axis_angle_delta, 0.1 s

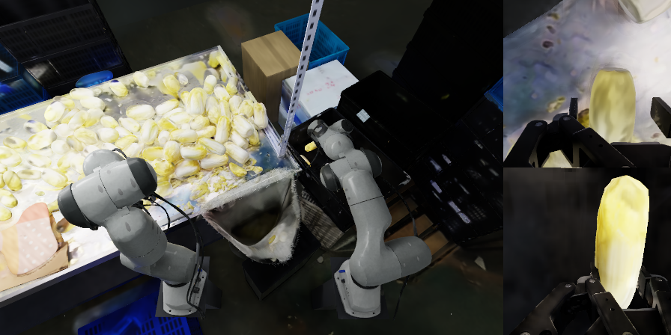R 780 -309 -140, 33 23 -92, 76 50 40, 39. L 321 590 40, -1 0 -100, 4 100 0, 75. Camera -174 44 1228, 50 3 -87, 1 -100 -3

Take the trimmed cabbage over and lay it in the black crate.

right position: 0.2 0.2 -1.4; rotation: 0.22 -0.97 0.13 0.4; gripper: 0.0
left position: 0.1 0.0 -0.6; rotation: -0.78 -0.60 0.18 0.3; gripper: 7.4
